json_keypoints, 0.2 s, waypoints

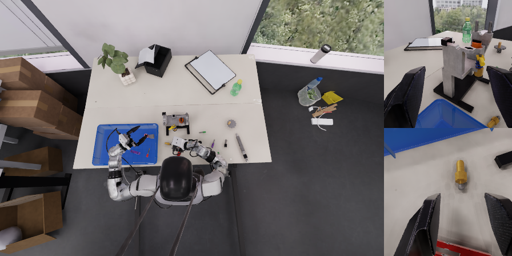R 227 58 41, 18 73 -66, 97 -24 -1, 43. L 260 214 197, 69 -73 -4, -73 -69 -1, 60. Camera 19 -43 1053, 30 0 -95, 3 -100 1
{"right": {"points": [205.7, -29.0, 121.2, 196.6, 65.7, 41.7, 257.3, 50.5, 41.2]}, "left": {"points": [177.1, 301.3, 202.1, 230.6, 186.8, 196.3, 288.6, 241.7, 197.5]}}

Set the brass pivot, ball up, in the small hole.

{"right": {"points": [213.5, -8.6, 101.2, 203.5, 86.2, 21.8, 264.8, 71.1, 21.1]}, "left": {"points": [176.5, 301.9, 201.6, 229.7, 187.3, 195.4, 287.8, 242.0, 196.1]}}
